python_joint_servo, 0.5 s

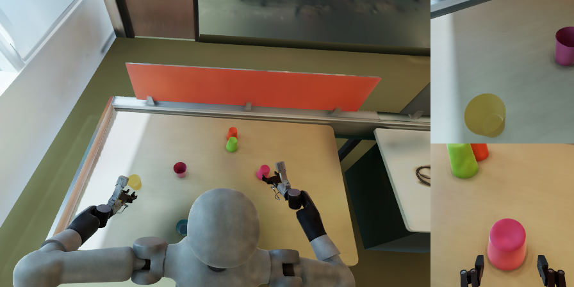R joints 3 57 -18 -101 54 30 -2, 514 -286 100, 76 28 -59, 35 -94 1, 68. L joints -29 109 76 -112 -76 -4 -3, 345 465 124, 70 -12 -70, -30 -94 -14, 26. Camera -100 22 1344, 54 1 -84, 6 -100 3
right.servo_j([0.059, 0.986, -0.313, -1.764, 0.943, 0.525, -0.026])
right.gripper.move(0.068)
left.servo_j([-0.512, 1.901, 1.322, -1.951, -1.329, -0.071, -0.060])
left.gripper.move(0.026)

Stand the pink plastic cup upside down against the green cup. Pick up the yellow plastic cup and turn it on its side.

right.servo_j([0.251, 0.836, -0.454, -1.560, 0.831, 0.508, 0.023])
right.gripper.move(0.069)
left.servo_j([-0.543, 1.665, 1.215, -1.816, -1.298, 0.092, -0.012])
